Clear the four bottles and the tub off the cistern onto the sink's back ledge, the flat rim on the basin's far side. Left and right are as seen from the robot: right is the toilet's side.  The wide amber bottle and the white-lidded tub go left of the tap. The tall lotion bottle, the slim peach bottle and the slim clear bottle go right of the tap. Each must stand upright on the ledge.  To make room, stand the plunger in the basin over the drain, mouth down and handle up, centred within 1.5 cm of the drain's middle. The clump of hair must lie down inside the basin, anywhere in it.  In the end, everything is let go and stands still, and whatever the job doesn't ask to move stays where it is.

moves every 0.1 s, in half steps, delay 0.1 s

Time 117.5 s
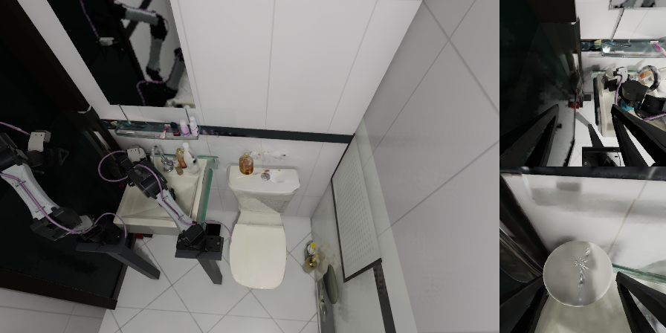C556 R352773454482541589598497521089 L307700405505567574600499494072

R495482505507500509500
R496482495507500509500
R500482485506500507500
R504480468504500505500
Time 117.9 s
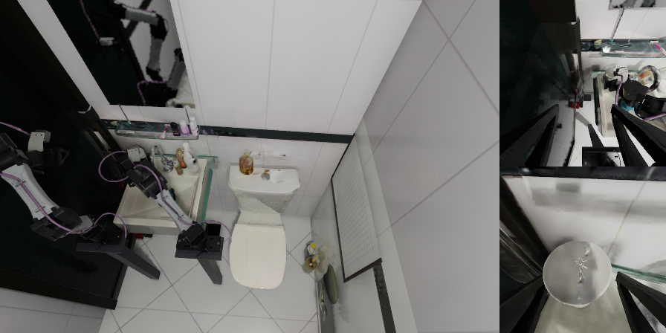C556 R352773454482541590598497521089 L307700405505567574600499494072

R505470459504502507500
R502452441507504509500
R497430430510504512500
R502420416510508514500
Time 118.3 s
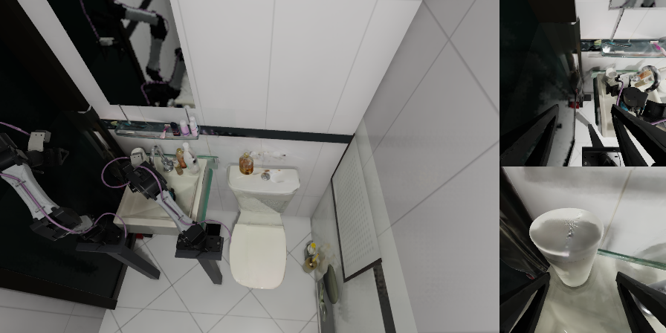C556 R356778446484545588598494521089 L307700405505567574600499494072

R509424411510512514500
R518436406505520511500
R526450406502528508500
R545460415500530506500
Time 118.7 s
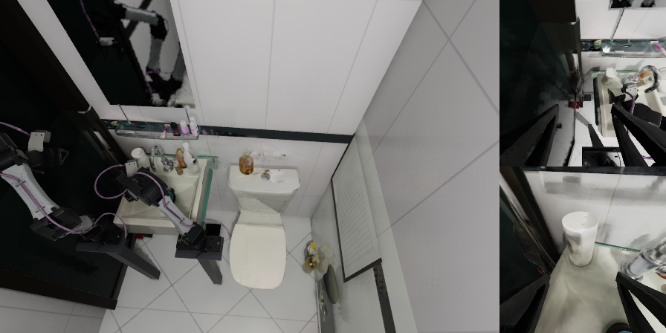C556 R356772431485542589598497518089 L307700405505567574600499494072

R565466426497532505500
R594470443497530503500
R610468453497528503500
R627470463499524502500
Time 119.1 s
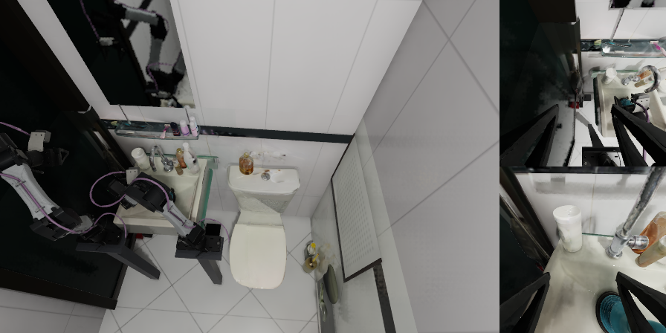C556 R365770419495545589600498506089 L307700405505567574600499494072

R636472473499522502500
R644476489499520502493
R650478502497520503493
R644482512497516503493
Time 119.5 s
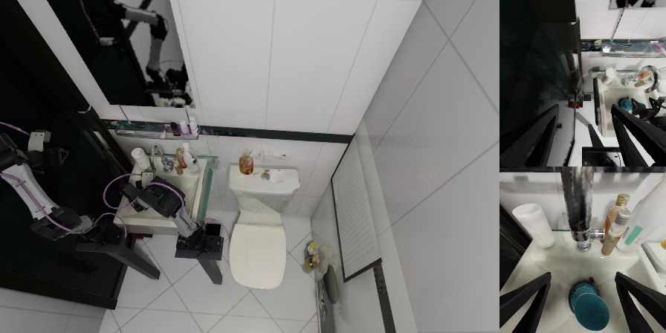C556 R387768415505547588600498495085 L307700405505567574600499494072

R635488515497510503500
R627492523496506501495
R620492529497504503500
R613488535497502503495
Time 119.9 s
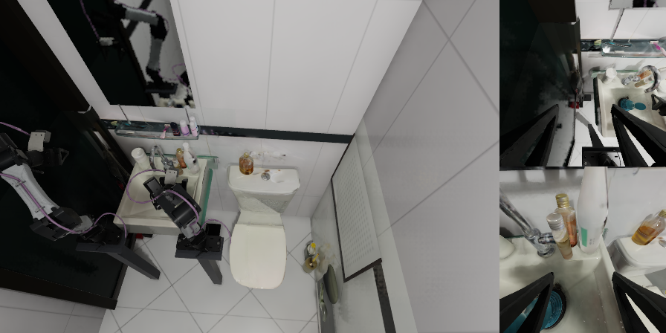C556 R414769417517550585598498481078 L307700405505567574600499494072

R610488538499500502500
R607488541499496502495
R605490544499494502500
R602488547501492502494
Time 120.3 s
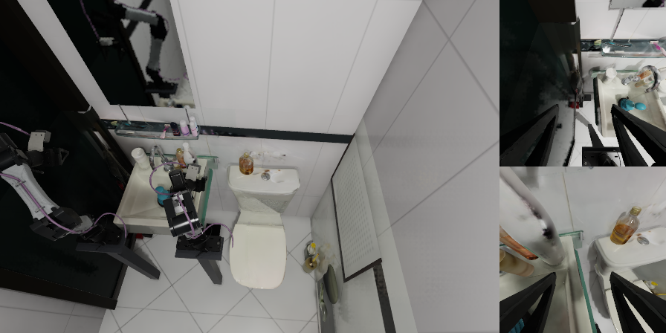C556 R439770422527554580595498469072 L307700405505567574600499494072

R601486549502492501500
R602488553501492502500
R604480561504492501500
R602468567509492502500
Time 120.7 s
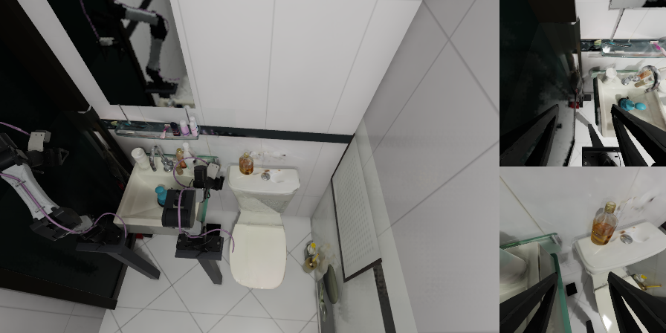C556 R462774426532559574592498461067 L307700405505567574600499494072

R599466566510492499500
R585472568508492500500
R572476572508490498500
R551482571508490498500
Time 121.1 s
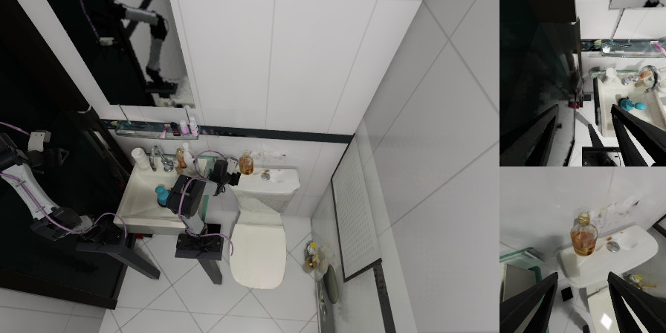C556 R481774432535561571590499456067 L307700405505567574600499494072

R538484570508490498500
R523482560510490497500
R515480554509492495500
R507474540509492495500
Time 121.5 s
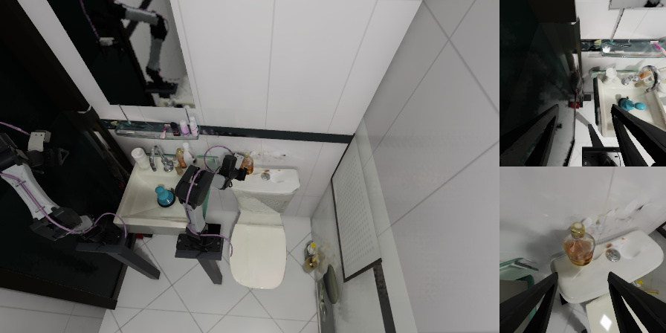C556 R487776440534561571591500458067 L307700405505567574600499494072

R504472530509494495500
R501470525510494497500
R500472523510494497500
R500472523510494497500
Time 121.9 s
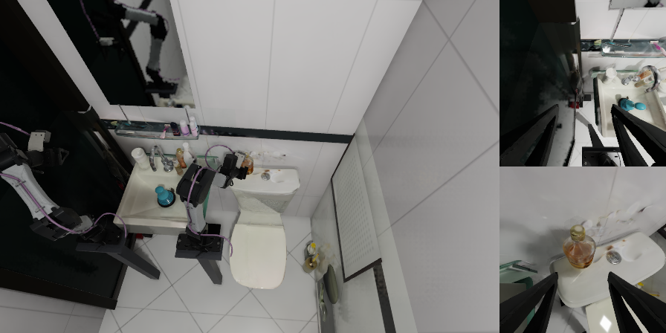C556 R488777442533561572591499458067 L307700405505567574600499494072

R500472523510494497500
R501474518507494496500
R501482512505496496500
R499490504
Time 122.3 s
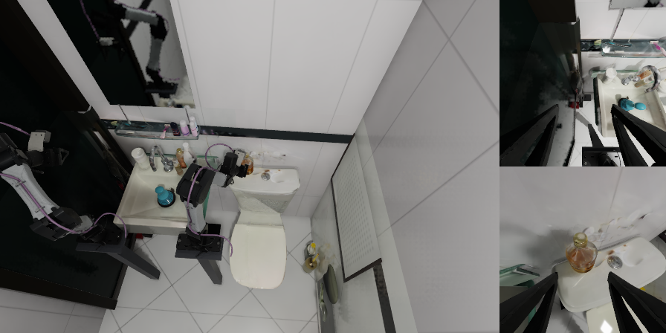C556 R488774444533559574592500460067 L307700405505567574600499494072

R500494500
hold
hold
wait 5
R509504526500500500489
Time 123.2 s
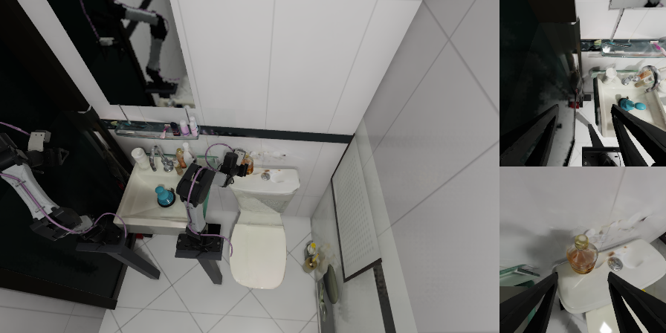C556 R488774445532558575592499461067 L307700405505567574600499494072

R518510551500502500489
R518514549501502502494
R516534543
R513542532493502504500
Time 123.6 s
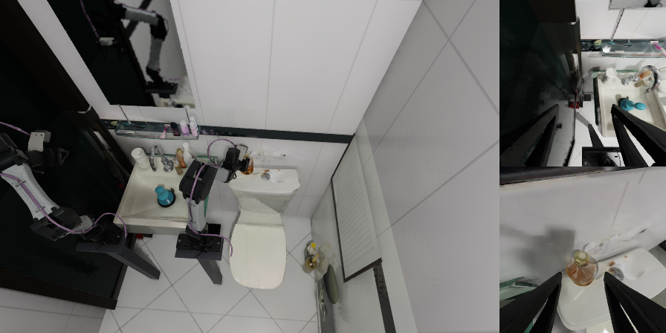C556 R491771452533555577592499461056 L307700405505567574600499494072

R514540537493502504500
R511534526495502504500
R509534518493502504500
R506536515493502504500
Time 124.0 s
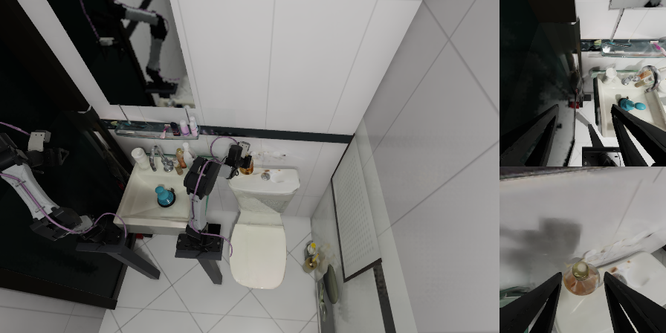C556 R494773457533555577592499461056 L307700405505567574600499494072

R507536517493502504500
R504538513491502505500
R503540510491502505500
R505540509491502505500
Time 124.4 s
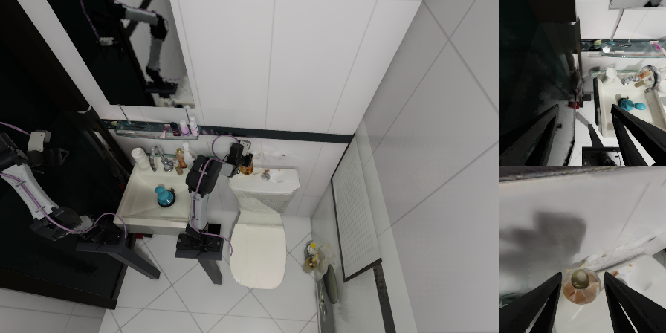C556 R495773461533554577592499461056 L307700405505567574600499494072

R505542509491502505500
R502542508491502505500
R501538502491502505500
R499538498491502505500
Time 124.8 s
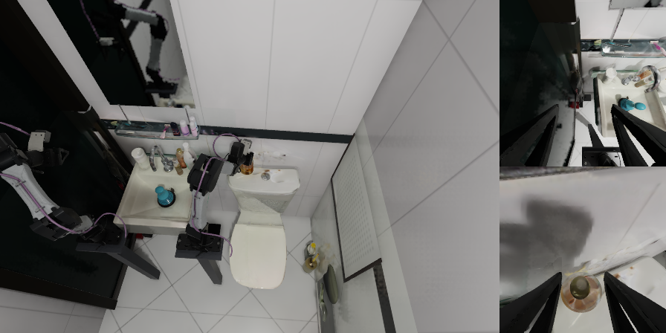C556 R496774463533554577592499461056 L307700405505567574600499494072

R497536497491502505500
R497536497491502505500
R497536497491502505500
R498536494491502505500
R496532495491502505500
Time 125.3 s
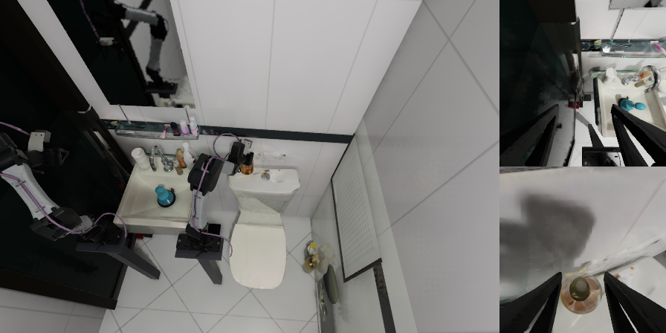C556 R496775463533555577592499461056 L307700405505567574600499494072

R496520495495502504500
R498508499
hold
hold
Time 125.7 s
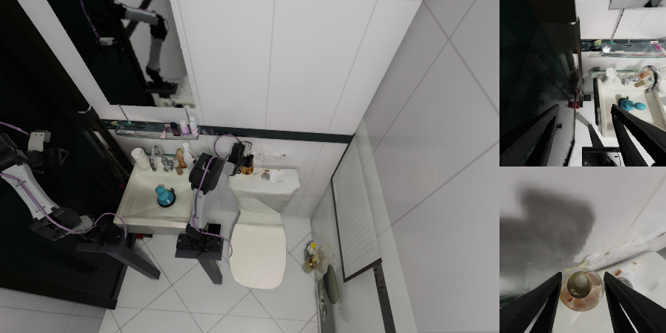C556 R496779462532558575592500461056 L307700405505567574600499494072

hold
R499498502500500500460
R501498502500500500460
R501498502500500500464
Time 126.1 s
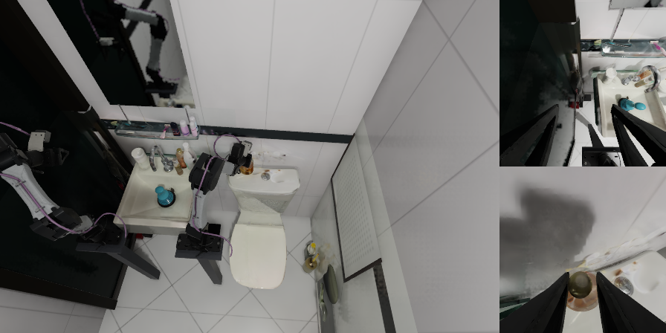C556 R496779462532558575592500460032 L307700405505567574600499494072

R500498500500500500473
R500498500500500500473
R502498499500500500473
R500484500
R500470500
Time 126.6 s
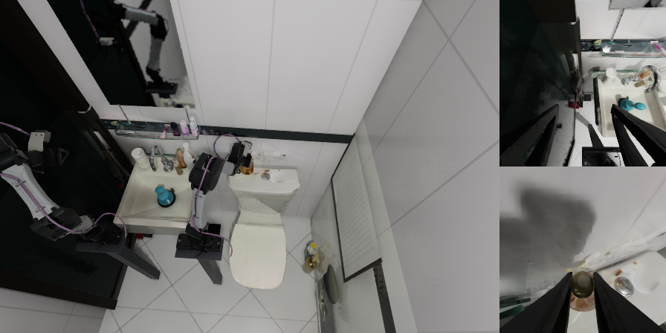C556 R496779462532558575592500460027 L307700405505567574600499494072

R500444500
R500416500
R499418498
R503420503509500495490
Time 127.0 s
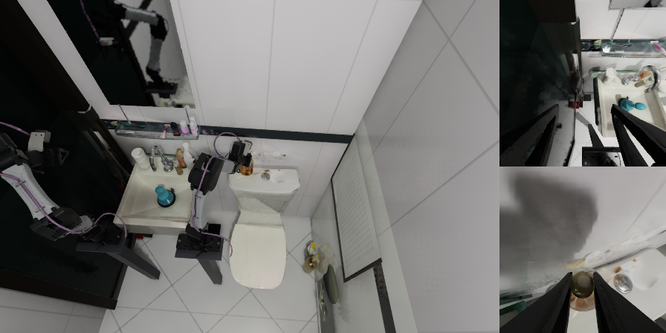C556 R495778461531563571592500460027 L307700405505567574600499494072

R506424513515500494490
R509426516517500493490
R510422520521500492490
R511420524522500490490
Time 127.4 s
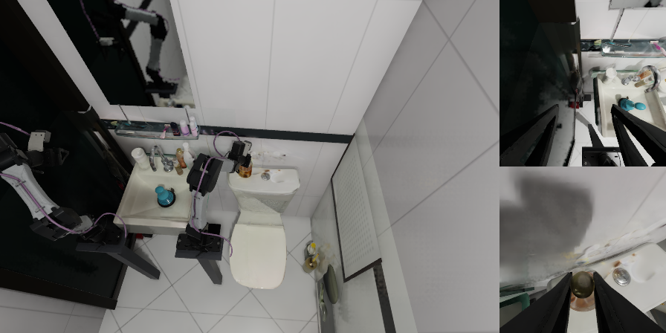C556 R494778459530566569592500460027 L307700405505567574600499494072

R510424522520500490490
R510438520519500493490
R506460515513500494490
R504488507506500498490
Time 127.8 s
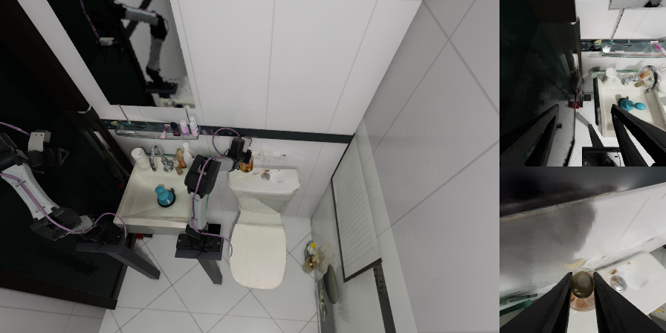C556 R496769462532559574592500460027 L307700405505567574600499494072

R500506500
R499512496
R499510498
R499510498
R499510498
R499510498
R499510498
R499510498
R499510498
R499510498
R501510498
R499508498
R499510498
R499508498
R501508498
R484502486
R468496476
R444484453
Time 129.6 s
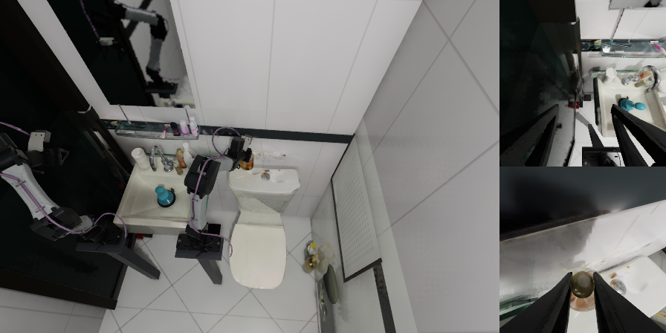C556 R496768462532558575592500460027 L307700405505567574600499494072

R421466439
R403434427505500496490
R396418423509502495490
R394422415507504496490
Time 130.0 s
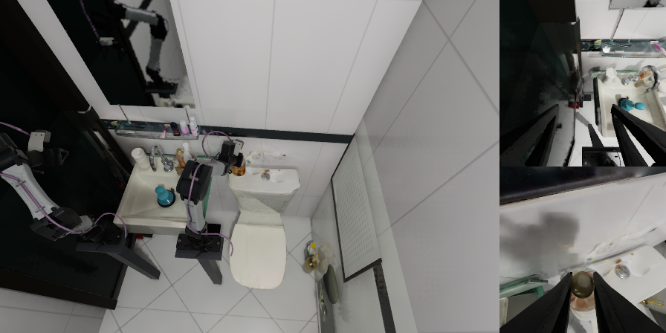C556 R482766453530560574592500462027 L307700405505567574600499494072

R393438407504506499490
R396454402498508501490
R398464395496510501490
R401470397494510500490
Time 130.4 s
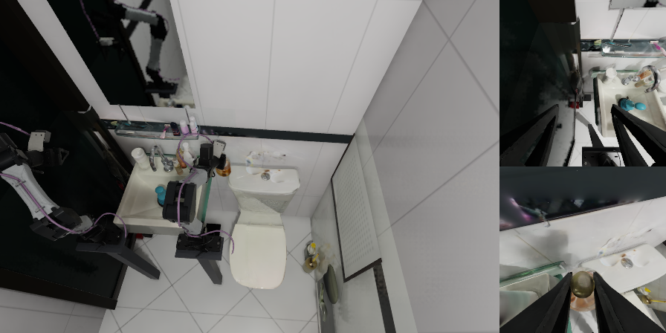C556 R462753442528556578594501465027 L307700405505567574600499494072

R405472397494512500490
R418478404491516498490
R432486411489518497490
R442486418490520494490
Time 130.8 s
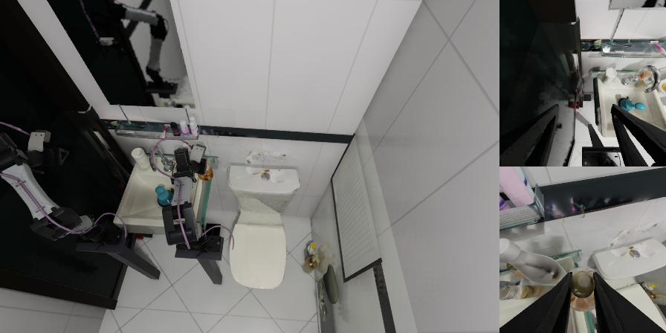C556 R441746430524556579595503468027 L307700405505567574600499494072

R447472429494520493490
R445458436500520494490
R446452440503520495490
R437456438502522493490
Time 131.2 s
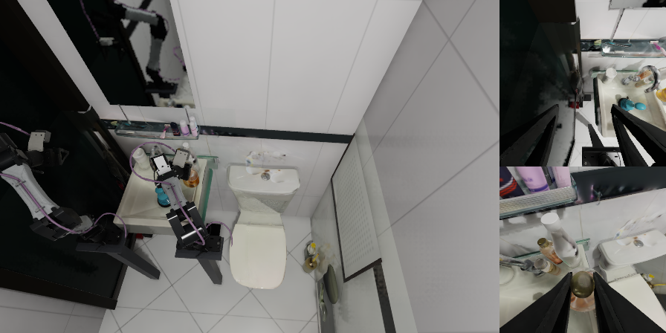C556 R425743421523559577595504469027 L307700405505567574600499494072

R430466434499522490490
R422470434498522486490
R422468434500522485490
R424466444502522483490
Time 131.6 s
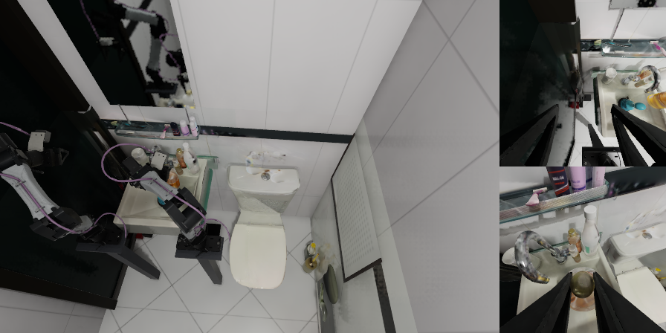C556 R403737413521561576595507468027 L307700405505567574600499494072

R426464450505522482490
R434470471507520479490
R438478486508516477490
R453490511507514473490
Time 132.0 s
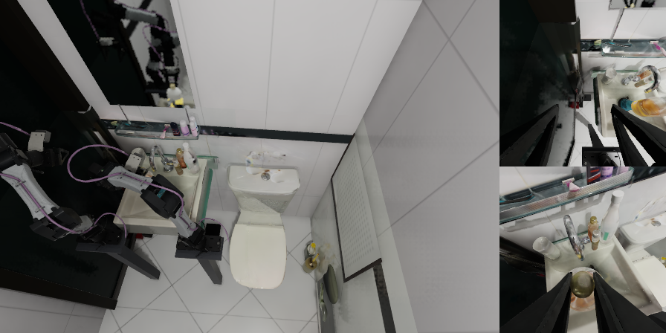C556 R379734407522564574593510464027 L307700405505567574600499494072

R458496528507510471490
R470504550509508471490
R480512564509506471490
R502514568509504471490
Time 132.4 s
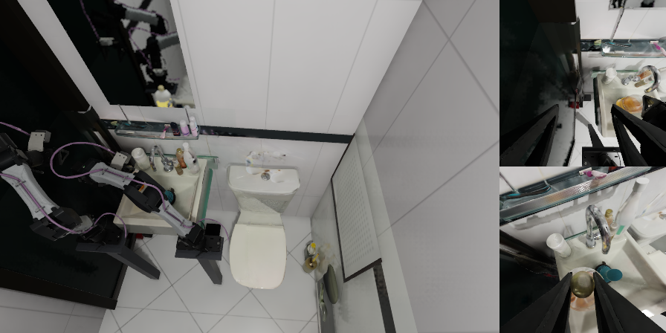C556 R363737412525564573591511460027 L307700405505567574600499494072

R518514574507504471490
R533508566507502471490
R532504557507500473490
R537502550507498473490
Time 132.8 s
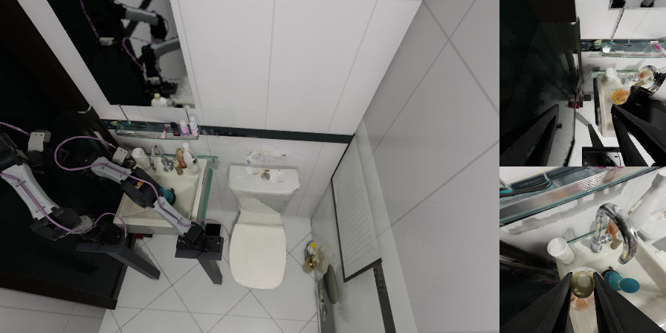C556 R361742423528564572589509456027 L307700405505567574600499494072

R540506547507498473490
R541512545505498474490
R547520543505500472490
R549522542502500470490
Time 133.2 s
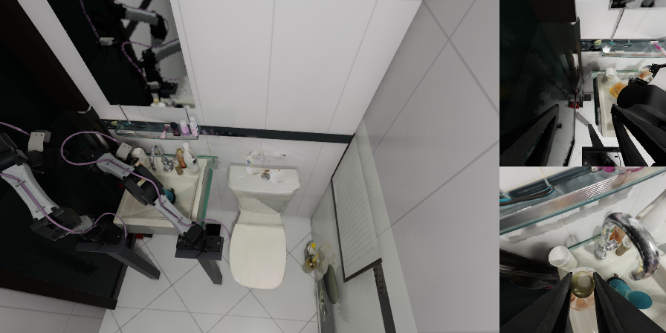C556 R363744431528563573589511457027 L307700405505567574600499494072

R547524541502500470490
R543530542501500473490
R542538540501500473490
R538548539499498473490
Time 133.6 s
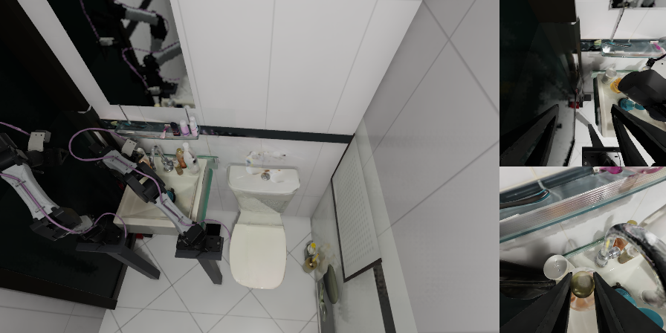C556 R366747439529561573589510456027 L307700405505567574600499494072

R533556538499498473490
R529556531499498475490
R525552524498500478490
R524534512499500480490
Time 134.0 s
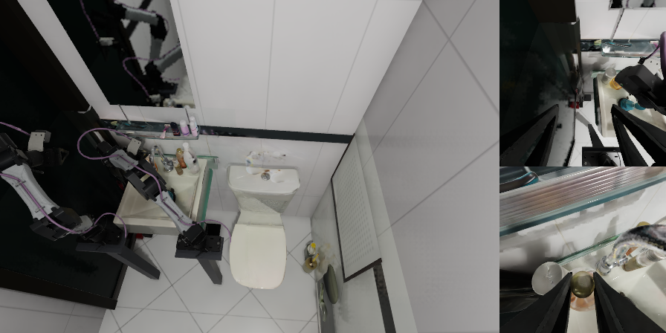C556 R367754446530560574590507457027 L307700405505567574600499494072

R522520504499500482490
R522508498500500484490
R522508496500502485490
R522514496500502485490
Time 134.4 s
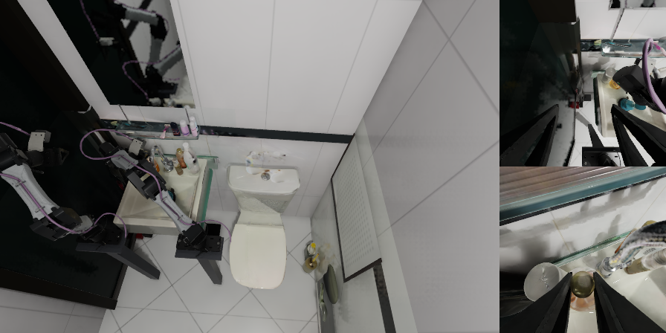C556 R368756447531560574590505458027 L307700405505567574600499494072

R524520496500502485490
R522520496500502485490
R522518496500502485490
R522512496500502485490
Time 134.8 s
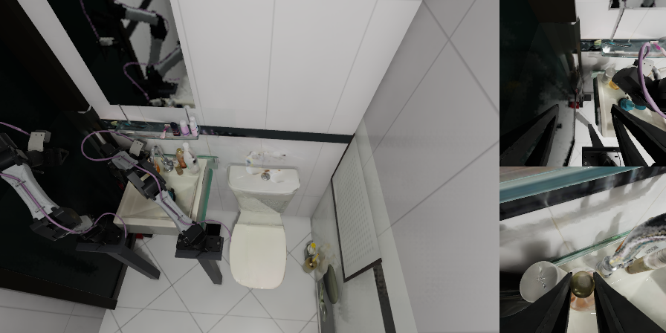C556 R368758447531560574591505458027 L307700405505567574600499494072

R522512496500504485490
R523512494500504485490
R523512494498504486490
R523512494498504486490
R523512494498504486490
R521510494498504486490
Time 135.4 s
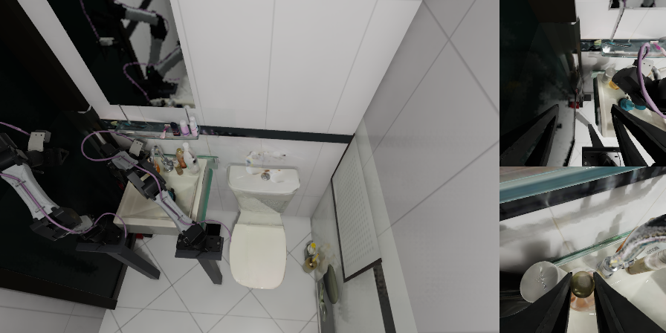C556 R368758447531560574591505458027 L307700405505567574600499494072

R521510494499502488490
R517510493497502488490
R513510494496500493490
R509510493494500493490
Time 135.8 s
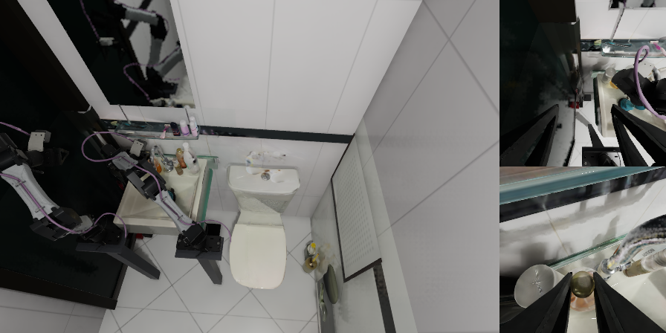C556 R369758448534557575590503457027 L307700405505567574600499494072

R507510494495500495490
R505510495495498495490
R503508495
R501508496
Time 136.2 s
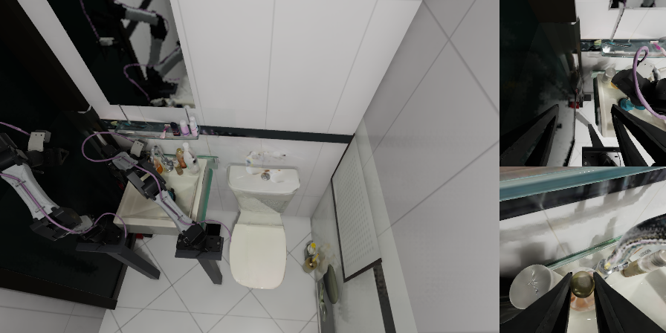C556 R370759447535557575590502456027 L307700405505567574600499494072

R501508496
R499508496
R499508496
R499508496
R499508496
R499506496
R501508496
R501506496
R501506496496500501530
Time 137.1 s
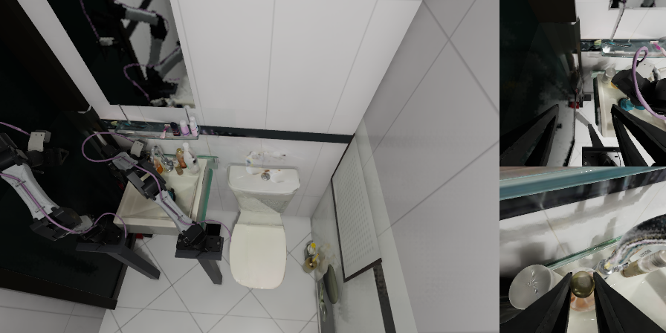C556 R370759447535556575590501457027 L307700405505567574600499494072

R501506496496500501530
R499506496496500501525
R491490507504500507500
R488488510507500509500
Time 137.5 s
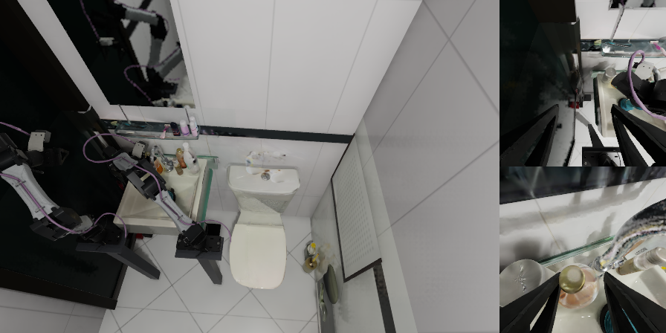C556 R372761446537558572590496457056 L307700405505567574600499494072

R488488510506500507500
R485482500506500507500
R481476493506502507500
R477466475506502507500
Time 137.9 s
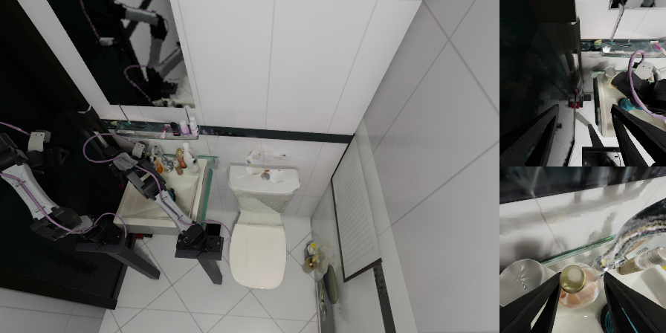C556 R371761446536559572590497457056 L307700405505567574600499494072

R471456462505502505500
R466454443
R463446433
R472450435505504503500
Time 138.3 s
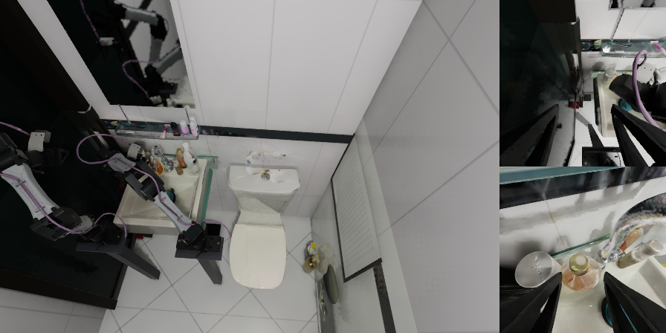C556 R367757440535560572591498458056 L307700405505567574600499494072

R480454443506506500500
R492464457506506498500
R497472468507506496500
R503482481507504496500
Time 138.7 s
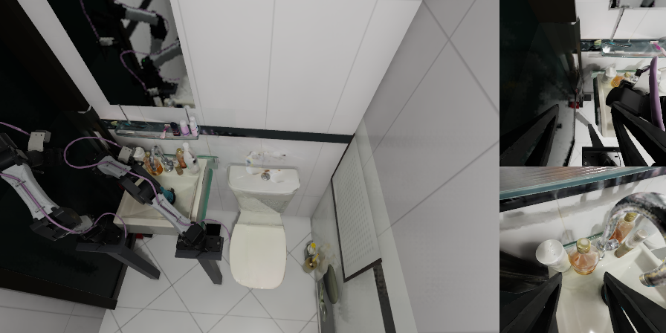C556 R362752432533561572591500458056 L307700405505567574600499494072

R504484491507504496500
R503484497508502498500
R502484499508502498500
R500484500510502497500
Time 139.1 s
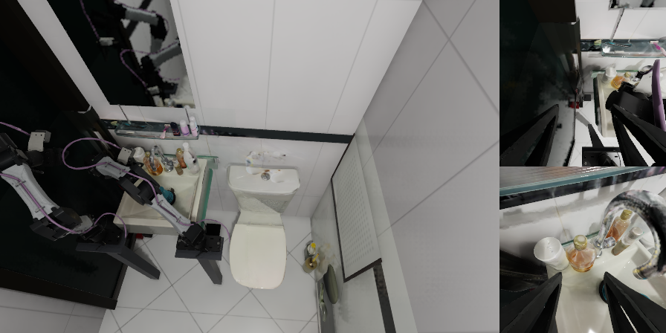C556 R362752430535561571590499457056 L307700405505567574600499494072

R500484500510502497500
R498486501508502498500
R498490501
R500494500
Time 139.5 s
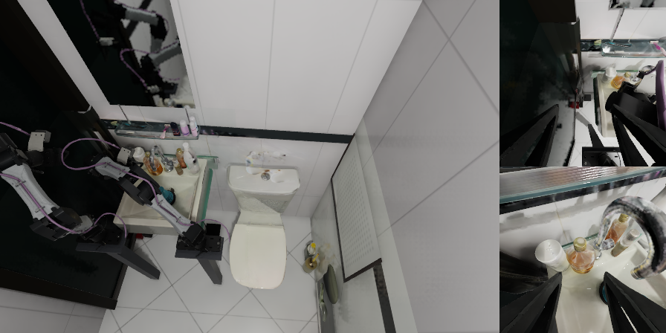C556 R362751430535559573590500456056 L307700405505567574600499494072

hold
hold
hold
hold
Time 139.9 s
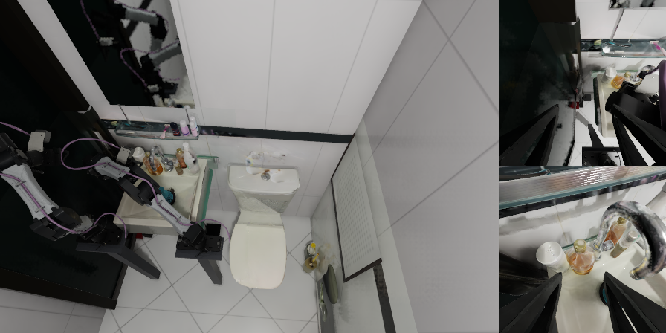C556 R362750430536558573590500456056 L307700405505567574600499494072

hold
hold
hold
hold
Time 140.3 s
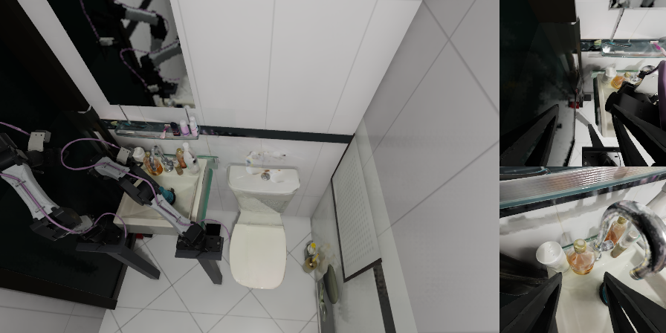C556 R362750430536558573590500456056 L307700405505567574600499494072

hold
hold
hold
hold
